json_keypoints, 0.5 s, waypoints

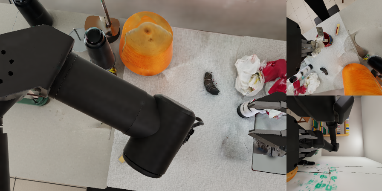R 293 -125 500, -7 100 0, 100 7 0, 35. L 296 -24 159, 5 -13 -99, 91 -39 10, 4. Camera 211 39 970, 20 3 -98, 13 -99 0
{"right": {"points": [301.6, -245.1, 500.2, 265.3, -127.4, 500.1, 319.9, -123.3, 499.9]}, "left": {"points": [290.2, -8.5, 278.1, 307.0, -28.9, 160.5, 285.4, -19.6, 158.2]}}

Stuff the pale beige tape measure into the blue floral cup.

{"right": {"points": [301.5, -245.0, 500.3, 264.9, -127.4, 500.2, 320.3, -123.3, 500.1]}, "left": {"points": [287.9, -5.4, 234.7, 302.8, -25.0, 116.8, 284.4, -17.2, 114.9]}}
